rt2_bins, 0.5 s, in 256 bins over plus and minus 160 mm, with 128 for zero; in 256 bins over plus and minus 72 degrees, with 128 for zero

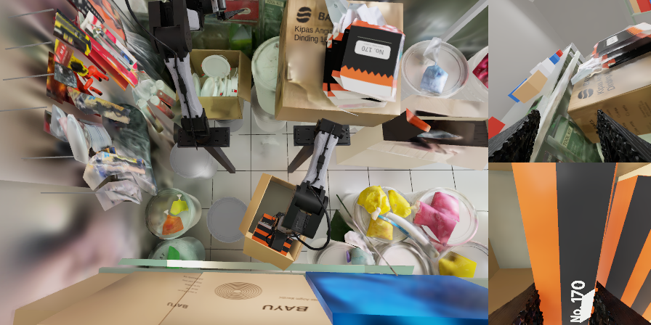R -360 -84 -269, -7 1 -100, -92 39 7, 39. L 455 73 179, 12 -99 -1, -76 -9 -64, 61. Camera -259 4 850, 18 7 -98, 1 -100 -7

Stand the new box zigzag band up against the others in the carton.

0 128 127 125 128 128 128 162 128 128 128 128 128 128 87
